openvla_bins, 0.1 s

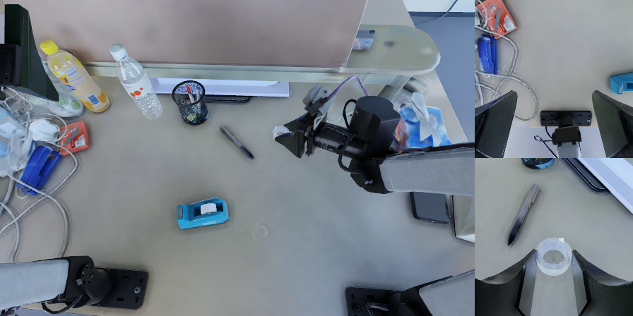R 117 -65 559, -81 -36 47, 55 -75 37, 39. L -330 -103 340, 6 0 100, 100 4 -6, 87. Camera 543, -3 -45 -89

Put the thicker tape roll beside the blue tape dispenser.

122 129 126 128 125 123 0 128 128 128 128 128 128 255
